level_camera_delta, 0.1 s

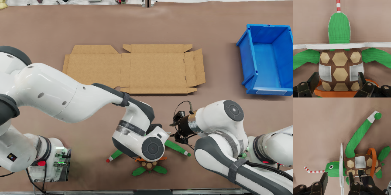R 115 860 167, -40 92 1, 4 3 -100, 41. L 5 949 96, -1 100 7, 100 1 7, 74. Camera 1036, 0 93 36, 100 0 0

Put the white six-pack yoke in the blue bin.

R485514499495497500499 L503520496498500499501
